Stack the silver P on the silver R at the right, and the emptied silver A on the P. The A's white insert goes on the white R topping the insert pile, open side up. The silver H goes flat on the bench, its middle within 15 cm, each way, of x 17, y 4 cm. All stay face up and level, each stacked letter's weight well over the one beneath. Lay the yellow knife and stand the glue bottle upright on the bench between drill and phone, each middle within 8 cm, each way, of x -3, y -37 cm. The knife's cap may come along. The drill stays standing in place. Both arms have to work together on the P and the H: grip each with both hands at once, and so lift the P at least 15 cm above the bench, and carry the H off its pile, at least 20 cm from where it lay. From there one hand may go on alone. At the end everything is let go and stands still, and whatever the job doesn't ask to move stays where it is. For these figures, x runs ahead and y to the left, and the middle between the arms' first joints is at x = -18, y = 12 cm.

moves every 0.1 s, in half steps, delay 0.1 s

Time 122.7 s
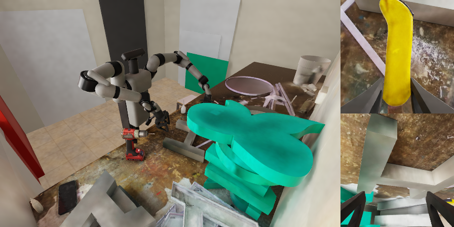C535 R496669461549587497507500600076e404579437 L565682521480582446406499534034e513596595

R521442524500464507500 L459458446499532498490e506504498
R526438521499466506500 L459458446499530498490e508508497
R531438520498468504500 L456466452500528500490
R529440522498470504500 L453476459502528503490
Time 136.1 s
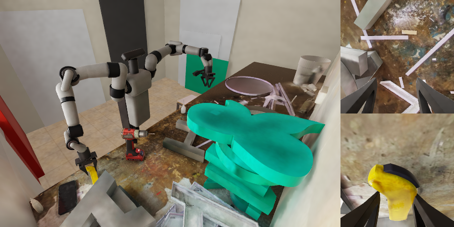C535 R393694394520594471583500556040e370581457 L565630528503597475472525593050e500580602

R499512503
R501514504
R498516504
R498514504
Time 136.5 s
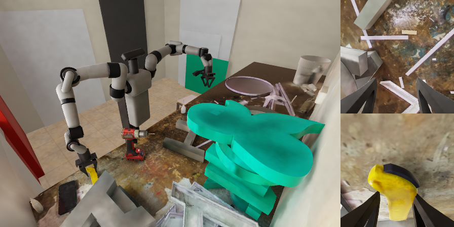C535 R393696393520594471583500555040e371582455 L565630528503597475472525593050e500580602

R499510503
R501506504
R501502504
R501502504
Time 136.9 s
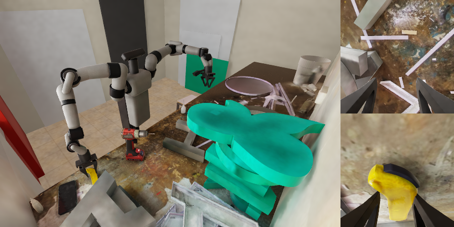C535 R393698394519594471583500555040e372582454 L565630528503597475472525593050e500580602

R501502504
R501502504
R501502504
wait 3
R501506502
R499510503499502498490
R499512503
R498512501
R501512497
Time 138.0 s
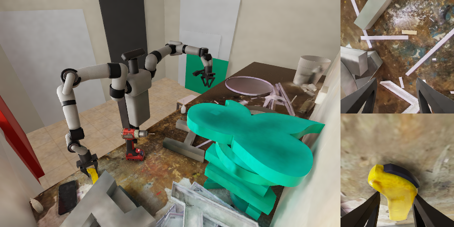C535 R393700395520594471584499555040e373583453 L565630528503597475472525593050e500580602

R499512496
R500500500
R500500500500500500490
hold
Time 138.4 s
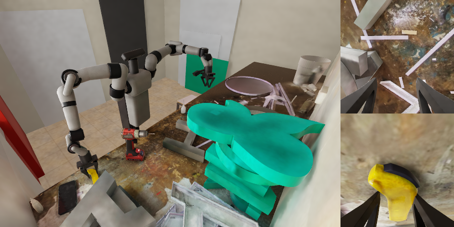C535 R393700394521593471584498554040e374583452 L565630528503597475472525593050e500580602

hold
R499502498498500501527
R499500498498500501527
R500500500500500500523
R500500500500500500505
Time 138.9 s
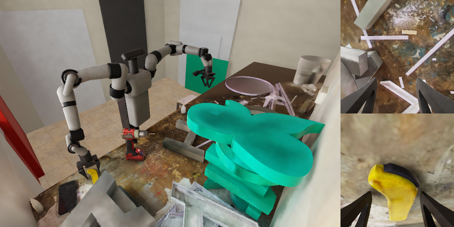C535 R393700394522593471584498554062e374583452 L565630528503597475472525593050e500580602

hold
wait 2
R498478501
R497458502
R503446515503502501500
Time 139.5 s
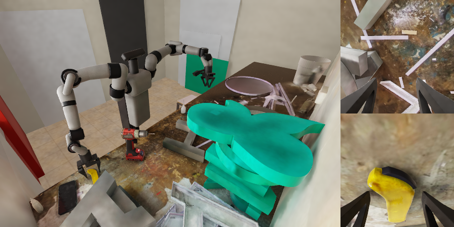C535 R393699396521594472584497554064e372582454 L565630528503597475472525593050e500580602

R508448530507504500500
R512462550513504501500
R508470555514506503500
R512474562514504503500e487484538
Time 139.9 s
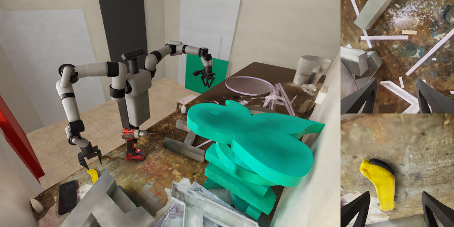C535 R395691404520596480585494553064e366580464 L565630528503597475472525593050e500580602

R514476560516504502500e492484534
R509482567519506504500
R506484570521508505500
R517478561517504503500
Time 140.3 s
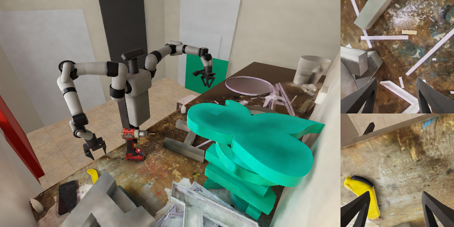C535 R398686417518598492586489549064e364578471 L565630528503597475472525593050e500580602

R517480561516502502500
R516482564518504502500
R518480563518504502500e506482516
R521480560518500502500e508480512
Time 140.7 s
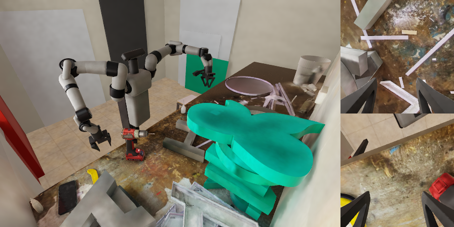C535 R403682430517598504587483546064e362577476 L565630528503597475472525593050e500580602

R519482564518500502500
R522482562518498502500
R527478559517498500500
R529478558517496500500
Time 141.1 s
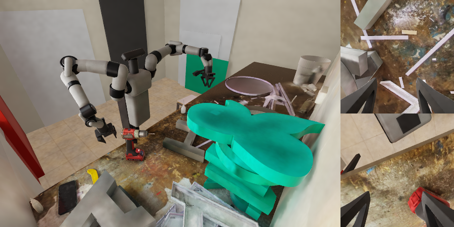C535 R409678443517597517587477544064e364574478 L565630528503597475472525593050e500580602

R532478558519496499500
R536480553519494499500
R536480553518492498500
R539478551518488495500
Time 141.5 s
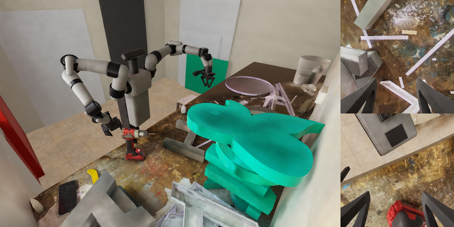C535 R416673455517594531585470544064e365572477 L565630528503597475472525593050e500580602

R545478549518486495500
R549478544518484495500e504512466
R550478546517484493500e503516462
R553478536514484493500
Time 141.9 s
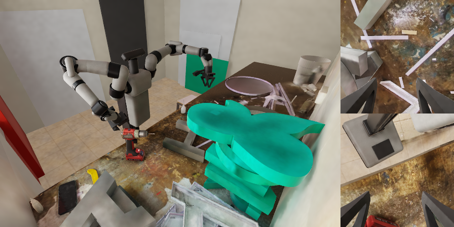C535 R425669465517588545580461546064e367573471 L565630528503597475472525593050e500580602

R555478535514482493500
R556482537516482492500
R557482539514482493500
R559482535513482494500e525526440
